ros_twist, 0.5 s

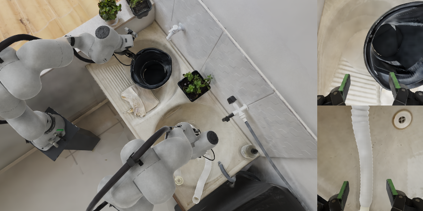R 318 -437 18, -35 13 -93, 51 -81 -31, 73. L 603 153 135, 22 -14 -97, 1 -99 14, 75. Camera 234 -316 1413, 17 12 -98, 57 -82 0

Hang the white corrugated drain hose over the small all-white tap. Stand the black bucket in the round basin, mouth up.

right_twist: {linear: {x: 0.000, y: 0.001, z: 0.000}, angular: {x: 0.00, y: 0.00, z: 0.00}}
right_gripper: {position: 0.073}
left_twist: {linear: {x: 0.000, y: -0.001, z: -0.001}, angular: {x: 0.00, y: 0.00, z: 0.00}}
left_gripper: {position: 0.076}
